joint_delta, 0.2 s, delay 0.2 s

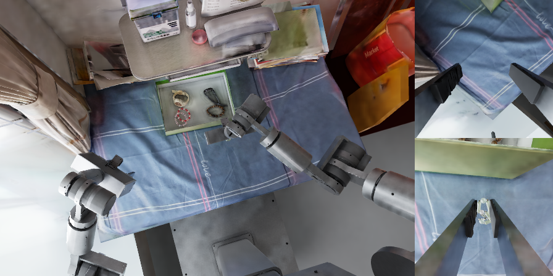R joints 132 -98 -109 -55 -6 93 36, 446 -76 47, 17 -2 -98, 0 -100 2, 18. L joints 65 88 -67 -110 -10 122 5, 403 303 172, 17 -20 -97, -74 -67 0, 70. Camera 225 65 1198, 19 -6 -98, -27 -96 0

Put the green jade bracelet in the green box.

R554484497491490563437482 L500500500500500500500499
